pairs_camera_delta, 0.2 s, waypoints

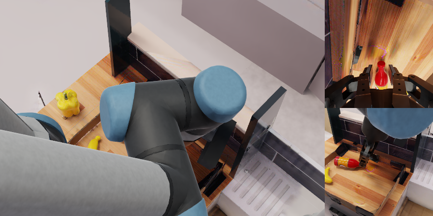R -6 65 876, -30 30 90, -45 79 -42, 30. Camera 852, 0 -46 -89

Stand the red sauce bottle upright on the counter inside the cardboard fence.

position x=-2 y=+7 z=+13 rotation rx=-0.1 ry=-0.2 rz=-0.2 grip=-1
